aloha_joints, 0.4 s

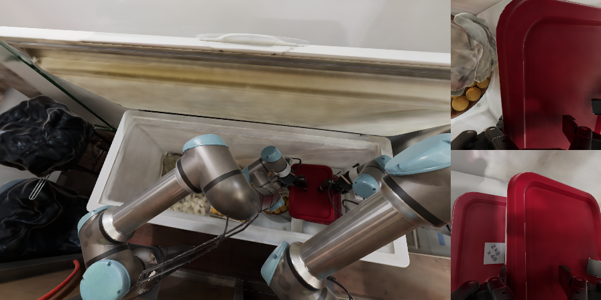R joints 49 -42 115 -138 -82 -44, 423 -437 427, -22 38 -90, 2 92 38, 67. L joints 36 -18 84 -177 -125 -233, 420 -311 407, -29 -58 -76, -2 -79 61, 75. Camera 182 -47 1456, 36 12 -92, 15 -99 -7
[0.631, -0.322, 1.468, -3.085, -2.181, -4.069, 0.85, 0.854, -0.739, 2.005, -2.410, -1.432, -0.764, 0.76]

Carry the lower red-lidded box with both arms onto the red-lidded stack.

[0.624, -0.311, 1.453, -3.093, -2.180, -4.075, 0.41, 0.850, -0.725, 2.003, -2.408, -1.429, -0.771, 0.39]
